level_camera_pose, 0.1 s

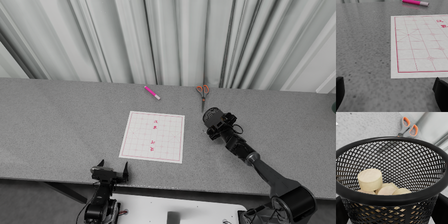R 241 799 491, -9 62 78, 70 -52 49, 84. L -238 863 304, 7 34 94, 99 8 -10, 100. Camera 905, 0 82 57, 100 0 0
R560700373491562578570448549084 L441716326507534594599508490100

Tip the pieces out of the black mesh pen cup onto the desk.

R563703375512565575560435547060
